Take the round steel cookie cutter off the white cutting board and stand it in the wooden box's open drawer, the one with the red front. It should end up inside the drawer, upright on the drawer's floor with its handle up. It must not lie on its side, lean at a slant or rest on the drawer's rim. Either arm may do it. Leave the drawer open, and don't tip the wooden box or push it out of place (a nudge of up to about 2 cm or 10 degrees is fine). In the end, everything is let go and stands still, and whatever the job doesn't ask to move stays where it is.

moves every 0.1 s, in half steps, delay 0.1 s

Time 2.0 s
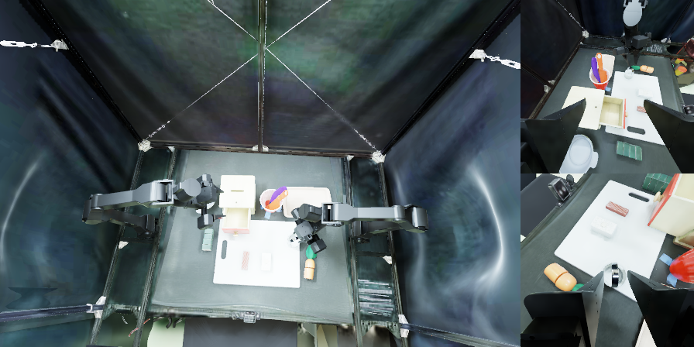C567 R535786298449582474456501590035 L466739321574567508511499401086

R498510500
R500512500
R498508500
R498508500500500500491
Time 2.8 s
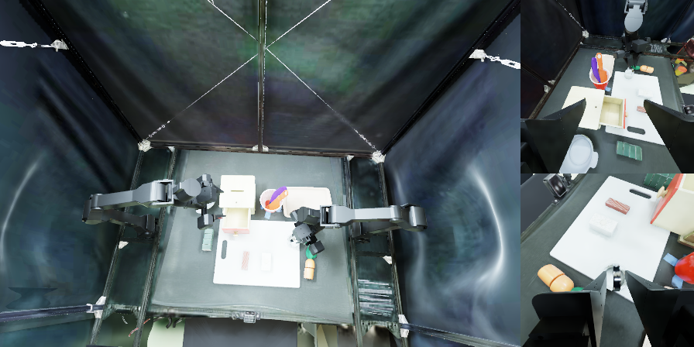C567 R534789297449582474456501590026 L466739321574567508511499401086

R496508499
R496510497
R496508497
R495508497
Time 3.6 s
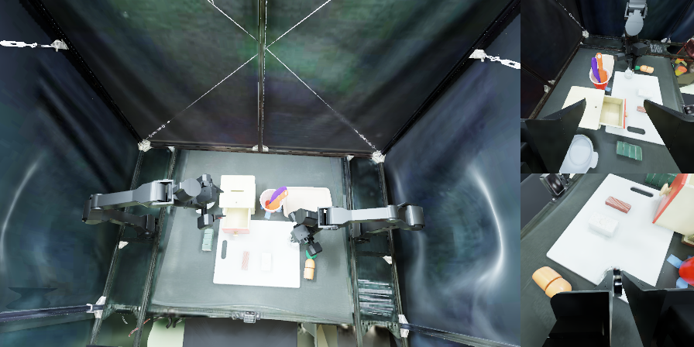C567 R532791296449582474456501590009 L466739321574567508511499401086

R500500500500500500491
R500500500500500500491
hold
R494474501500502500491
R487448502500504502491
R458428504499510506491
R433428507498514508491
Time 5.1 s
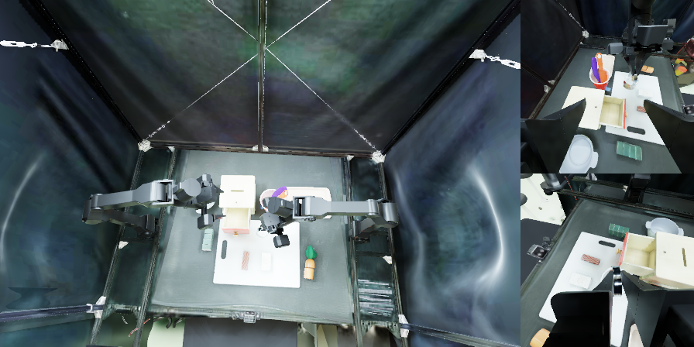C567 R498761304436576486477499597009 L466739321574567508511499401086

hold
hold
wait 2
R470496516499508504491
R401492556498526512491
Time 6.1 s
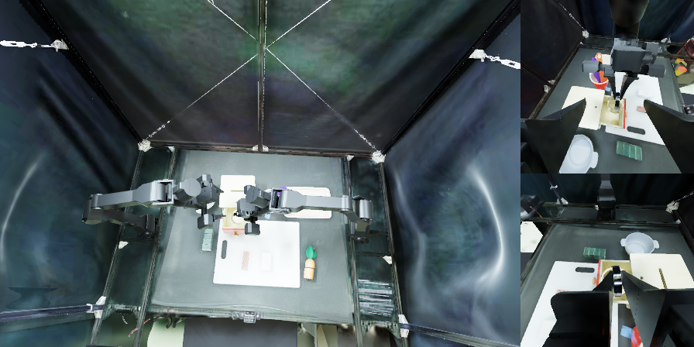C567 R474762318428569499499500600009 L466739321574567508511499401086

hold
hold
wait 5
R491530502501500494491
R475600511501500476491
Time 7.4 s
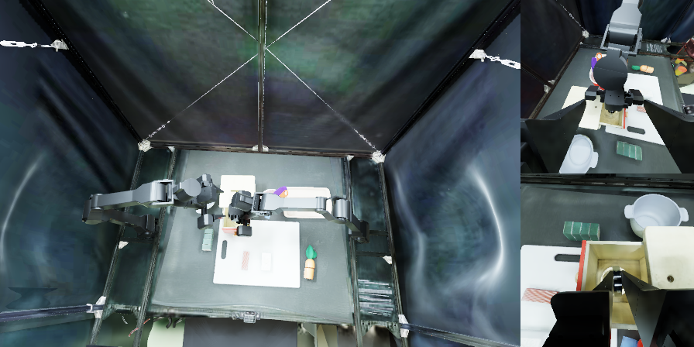C567 R470789321445584499498500600009 L466739321574567508511499401086

R498496500
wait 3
R500504500
R500508500
R500510500
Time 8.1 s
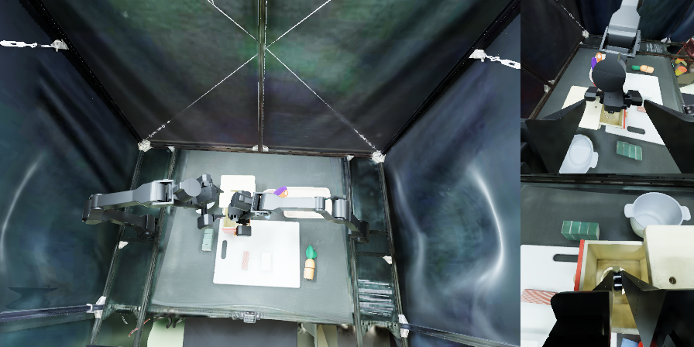C567 R470789321444583499498500600009 L466739321574567508511499401086

R500510500
R498510498
R500510500
R500500500
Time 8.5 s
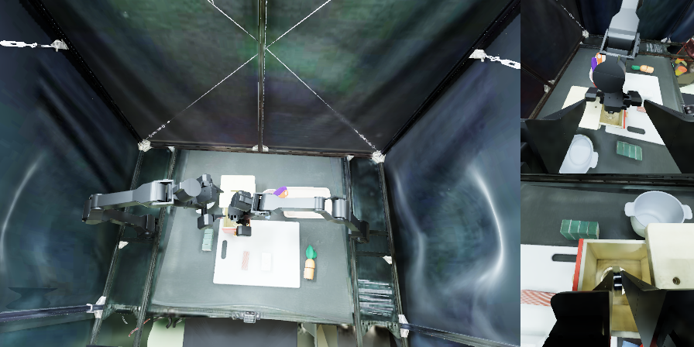C567 R470789321444583499498500600009 L466739321574567508511499401086

R500500500
hold
hold
R500502500500500500516
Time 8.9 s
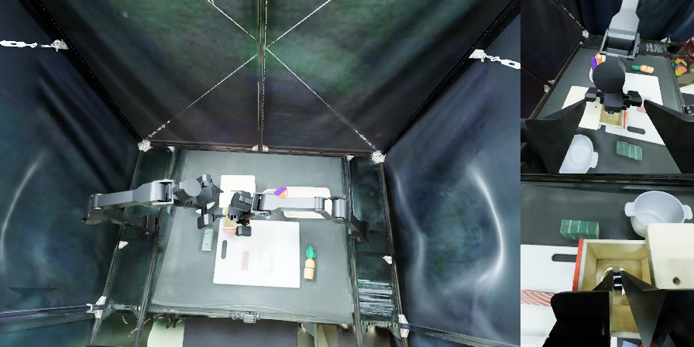C567 R470789321444583499498500600009 L466739321574567508511499401086

R500502500500500500516
R500500500500500500515
hold
hold
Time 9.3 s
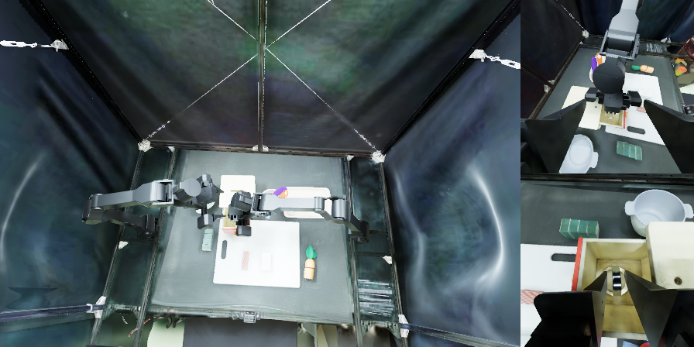C567 R470790321444583499498500600025 L466739321574567508511499401086

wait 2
R504478501
R510456500
R518432500
R524422501
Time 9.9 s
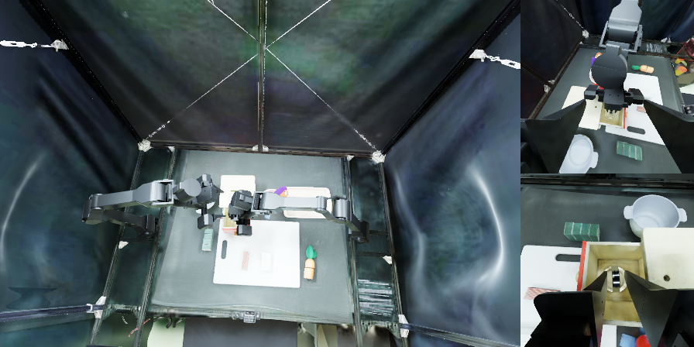C567 R472783321444583498498500600025 L466739321574567508511499401086

R529418500
R533422498
R520454500
R508484502
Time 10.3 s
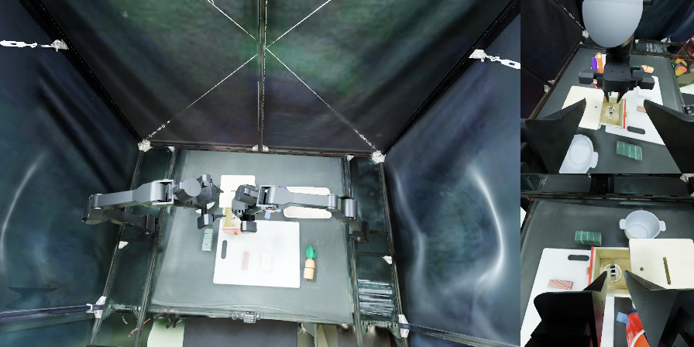C567 R477768321444583499498501600025 L466739321574567508511499401086

hold
hold
hold
hold
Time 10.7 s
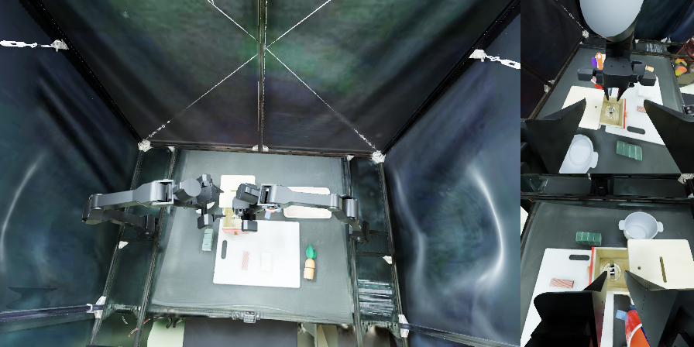C567 R477768321444583499498501600025 L466739321574567508511499401086

hold
hold
hold
hold
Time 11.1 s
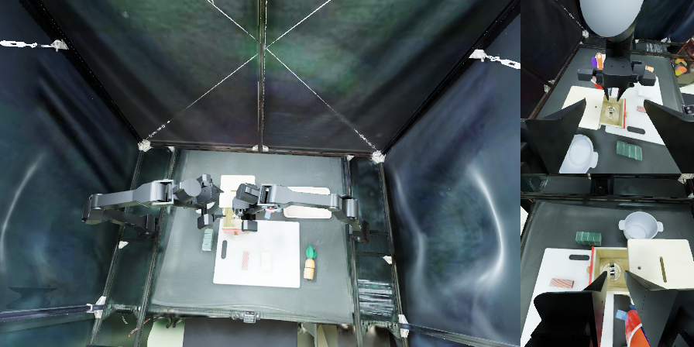C567 R477768321444583499498501600025 L466739321574567508511499401086

hold
hold
hold
hold
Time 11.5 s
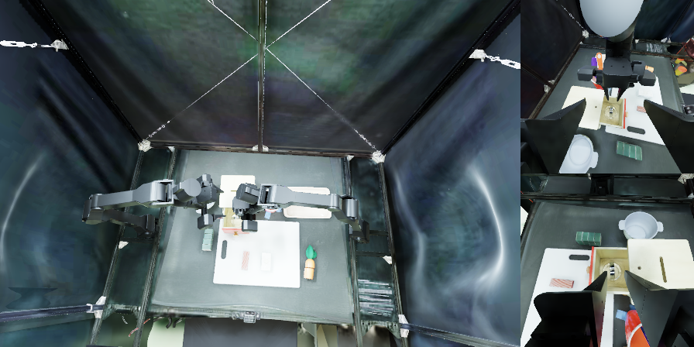C567 R477768321444583499498501600025 L466739321574567508511499401086

hold
hold
hold
hold
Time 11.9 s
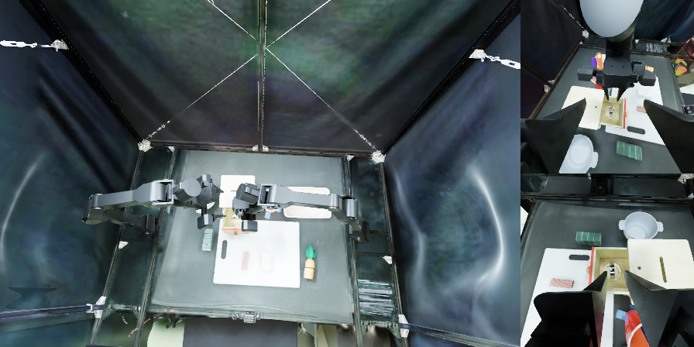C567 R477768321444583499498501600025 L466739321574567508511499401086

done
